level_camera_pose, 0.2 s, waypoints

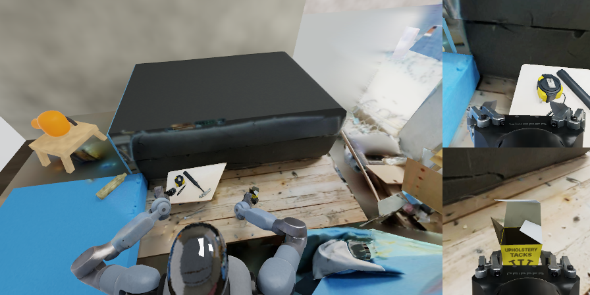R 203 1305 740, 37 65 67, 88 -1 -47, 60. L -396 1082 669, -22 64 74, 96 0 29, 88. Camera 1387, -2 72 69, 100 3 0
R551826435537565567588499453060 L401771417478564574596500529088

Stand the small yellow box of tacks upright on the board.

R544813437533564569590500457019
